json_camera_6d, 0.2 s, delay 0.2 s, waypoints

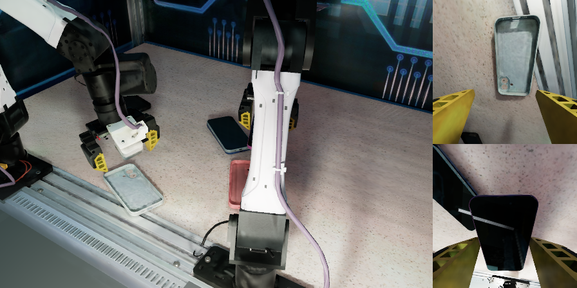R 114 -40 899, -1 83 56, 98 12 -15, 71. L -186 24 832, 16 83 54, -81 42 -41, 93. Camera 556, 1 -82 -57
{"right": {"position": [0.114, -0.040, 0.899], "rotation": [0.195, -0.547, 0.814, 0.981, 0.121, -0.154], "gripper": 0.071}, "left": {"position": [-0.186, 0.024, 0.832], "rotation": [0.566, 0.370, -0.737, -0.809, 0.419, -0.412], "gripper": 0.093}}

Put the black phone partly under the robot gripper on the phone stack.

{"right": {"position": [0.068, -0.070, 0.925], "rotation": [-0.116, -0.554, 0.824, 0.993, -0.062, 0.098], "gripper": 0.030}, "left": {"position": [-0.200, 0.045, 0.845], "rotation": [0.523, 0.443, -0.728, -0.849, 0.347, -0.399], "gripper": 0.093}}
